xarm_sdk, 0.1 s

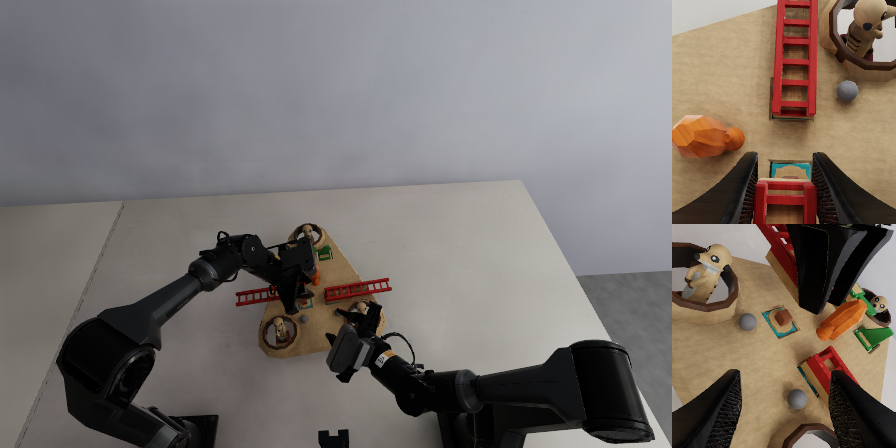R 189 -29 174, 68 59 -44, 73 -45 51, 50. L 283 39 171, 8 -49 -87, -99 -16 -1, 31. Camera -96 -35 887, 62 0 -79, -3 -100 -3
right.set_servo_cartesian([189.4, -28.6, 174.1, 131.0, -47.5, 98.4])
right.set_gripper_position(423)
left.set_servo_cartesian([283.1, 38.9, 170.6, -179.5, -29.7, -81.3])
left.set_gripper_position(261)

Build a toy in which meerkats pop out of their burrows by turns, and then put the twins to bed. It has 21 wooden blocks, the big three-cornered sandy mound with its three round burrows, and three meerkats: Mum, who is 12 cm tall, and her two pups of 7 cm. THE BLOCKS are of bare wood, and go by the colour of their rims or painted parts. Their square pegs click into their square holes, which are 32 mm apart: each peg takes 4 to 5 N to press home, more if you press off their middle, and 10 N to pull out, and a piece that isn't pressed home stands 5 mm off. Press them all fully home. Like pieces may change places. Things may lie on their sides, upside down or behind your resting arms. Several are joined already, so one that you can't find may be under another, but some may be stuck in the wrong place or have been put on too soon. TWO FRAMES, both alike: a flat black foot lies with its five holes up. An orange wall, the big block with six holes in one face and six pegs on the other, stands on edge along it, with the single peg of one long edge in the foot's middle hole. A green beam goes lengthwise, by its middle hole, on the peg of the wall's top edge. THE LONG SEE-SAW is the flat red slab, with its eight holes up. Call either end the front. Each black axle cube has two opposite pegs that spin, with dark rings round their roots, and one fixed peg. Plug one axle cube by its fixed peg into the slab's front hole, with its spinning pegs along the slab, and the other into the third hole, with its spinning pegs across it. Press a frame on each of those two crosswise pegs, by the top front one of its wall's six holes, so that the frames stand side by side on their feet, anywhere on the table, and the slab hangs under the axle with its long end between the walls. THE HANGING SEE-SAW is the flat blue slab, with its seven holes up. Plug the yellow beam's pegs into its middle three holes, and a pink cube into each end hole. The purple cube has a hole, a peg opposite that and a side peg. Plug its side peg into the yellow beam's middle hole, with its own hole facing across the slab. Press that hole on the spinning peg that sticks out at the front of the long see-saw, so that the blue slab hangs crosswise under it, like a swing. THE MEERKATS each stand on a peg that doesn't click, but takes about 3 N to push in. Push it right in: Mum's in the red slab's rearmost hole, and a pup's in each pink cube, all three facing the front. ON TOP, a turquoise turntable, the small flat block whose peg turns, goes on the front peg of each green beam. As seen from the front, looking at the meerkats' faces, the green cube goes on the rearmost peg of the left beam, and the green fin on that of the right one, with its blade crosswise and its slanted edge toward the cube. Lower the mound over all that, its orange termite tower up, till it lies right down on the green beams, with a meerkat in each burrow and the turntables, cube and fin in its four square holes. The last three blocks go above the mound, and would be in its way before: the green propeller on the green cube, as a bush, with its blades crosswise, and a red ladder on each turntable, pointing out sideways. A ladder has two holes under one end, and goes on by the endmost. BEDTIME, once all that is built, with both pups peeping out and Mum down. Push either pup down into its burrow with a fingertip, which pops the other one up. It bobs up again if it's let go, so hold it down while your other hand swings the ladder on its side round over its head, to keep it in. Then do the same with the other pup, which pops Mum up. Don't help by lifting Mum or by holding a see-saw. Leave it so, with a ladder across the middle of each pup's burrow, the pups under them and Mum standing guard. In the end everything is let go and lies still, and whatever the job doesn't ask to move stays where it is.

right.set_servo_cartesian([191.5, -30.3, 171.1, 129.9, -46.5, 98.9])
right.set_gripper_position(419)
left.set_servo_cartesian([279.6, 35.5, 160.8, -180.1, -30.2, -81.2])
left.set_gripper_position(0)
